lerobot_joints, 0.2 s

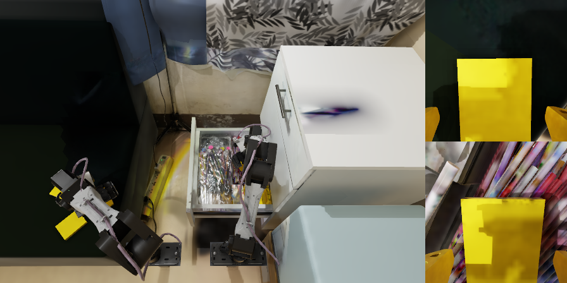R joints -12 135 85 -31 -9 -40, 444 -225 252, 19 12 -98, 49 -87 -1, 79. L joints 54 73 52 -51 7 18, 171 364 444, 27 18 -94, 57 -82 1, 88. Camera -117 -44 1299, 54 -2 -84, 0 -100 2
{"right_j1.pos": -11.7, "right_j2.pos": 135.4, "right_j3.pos": 85.0, "right_j4.pos": -30.8, "right_j5.pos": -8.5, "right_j6.pos": -40.0, "right_grip.pos": 85, "left_j1.pos": 53.9, "left_j2.pos": 72.8, "left_j3.pos": 51.6, "left_j4.pos": -51.0, "left_j5.pos": 7.0, "left_j6.pos": 18.1, "left_grip.pos": 93}

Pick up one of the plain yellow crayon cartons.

{"right_j1.pos": -11.3, "right_j2.pos": 136.1, "right_j3.pos": 84.8, "right_j4.pos": -29.5, "right_j5.pos": -8.4, "right_j6.pos": -39.8, "right_grip.pos": 85, "left_j1.pos": 53.4, "left_j2.pos": 73.5, "left_j3.pos": 50.6, "left_j4.pos": -49.5, "left_j5.pos": 6.7, "left_j6.pos": 17.3, "left_grip.pos": 93}
